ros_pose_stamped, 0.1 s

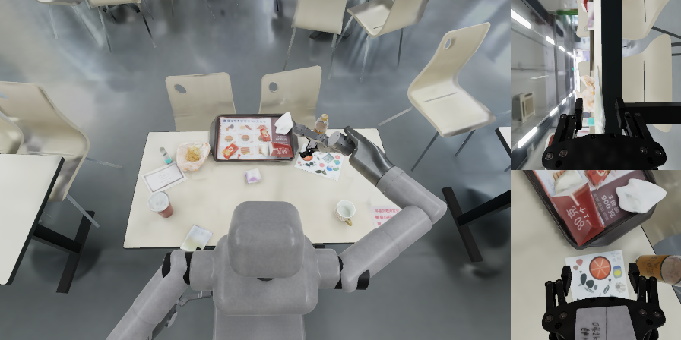R 548 -183 178, 48 35 -81, 84 -43 32, 69. L 121 258 5, 91 -42 0, 0 0 -100, 39. Camera -111 24 1198, 46 1 -89, 2 -100 1
right_pose: {position: {x: 0.5483, y: -0.1830, z: 0.1777}, orientation: {x: -0.786, y: -0.533, z: -0.312, w: 0.008}}
right_gripper: {position: 0.0693}
left_pose: {position: {x: 0.1214, y: 0.2576, z: 0.0046}, orientation: {x: -0.383, y: 0.595, z: -0.595, w: 0.381}}
left_gripper: {position: 0.0389}

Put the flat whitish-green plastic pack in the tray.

right_pose: {position: {x: 0.5483, y: -0.1830, z: 0.1775}, orientation: {x: -0.786, y: -0.533, z: -0.312, w: 0.008}}
left_pose: {position: {x: 0.1240, y: 0.2587, z: 0.0045}, orientation: {x: -0.384, y: 0.594, z: -0.594, w: 0.384}}
left_gripper: {position: 0.0400}
